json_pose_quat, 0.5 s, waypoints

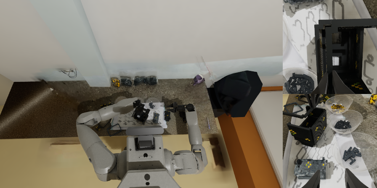R 467 -259 198, 17 90 -40, 98 -18 0, 31. L 453 -1 160, -12 -23 -97, -87 49 -1, 5. Camera 31 24 1465, 43 -2 -90, -4 -100 0
{"right": {"position": [0.467, -0.259, 0.198], "rotation": [0.349, -0.643, -0.537, -0.420], "gripper": 0.031}, "left": {"position": [0.453, -0.001, 0.160], "rotation": [0.111, 0.499, -0.856, 0.069], "gripper": 0.005}}

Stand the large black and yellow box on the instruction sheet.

{"right": {"position": [0.465, -0.259, 0.198], "rotation": [0.345, -0.645, -0.538, -0.418]}, "left": {"position": [0.455, -0.006, 0.152], "rotation": [0.109, 0.500, -0.856, 0.070], "gripper": 0.000}}
